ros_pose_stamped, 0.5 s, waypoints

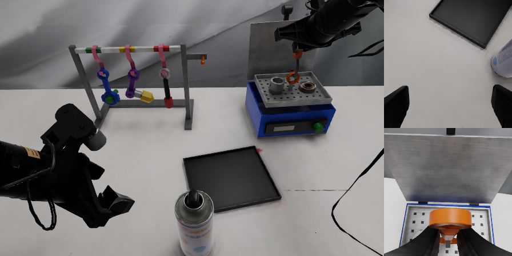R 563 -239 216, 67 7 -74, 10 -100 -1, 16. L 252 142 137, 41 -40 -82, -70 -71 0, 83. Camera 16 -12 480, 73 4 -68, 1 -100 -5
right_pose: {position: {x: 0.5634, y: -0.2385, z: 0.2162}, orientation: {x: -0.932, y: -0.043, z: -0.359, w: 0.021}}
right_gripper: {position: 0.0157}
left_pose: {position: {x: 0.2523, y: 0.1416, z: 0.1374}, orientation: {x: 0.883, y: -0.360, z: 0.279, w: 0.116}}
left_gripper: {position: 0.0834}

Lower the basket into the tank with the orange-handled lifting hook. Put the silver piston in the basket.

right_pose: {position: {x: 0.5632, y: -0.2398, z: 0.1823}, orientation: {x: -0.933, y: -0.044, z: -0.358, w: 0.020}}
right_gripper: {position: 0.0000}
left_pose: {position: {x: 0.2522, y: 0.1415, z: 0.1376}, orientation: {x: 0.883, y: -0.359, z: 0.279, w: 0.116}}
left_gripper: {position: 0.0845}
